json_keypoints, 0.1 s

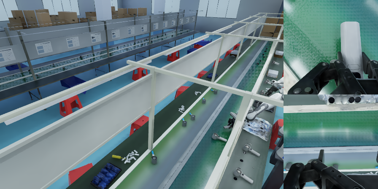R 345 -273 393, 45 1 -89, 2 100 2, 88. L 579 159 54, 36 35 -86, 73 -68 3, 35. Camera 415 2119 1449, 54 -68 -49, -78 -62 0
{"right": {"points": [291.0, -274.6, 499.7, 343.8, -327.0, 391.2, 346.3, -219.5, 393.8]}, "left": {"points": [535.4, 116.8, 157.7, 599.1, 140.8, 55.1, 558.8, 178.0, 53.5]}}

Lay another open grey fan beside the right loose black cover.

{"left": {"points": [513.6, 146.4, 162.3, 559.1, 190.3, 59.8, 541.6, 199.9, 58.1]}}
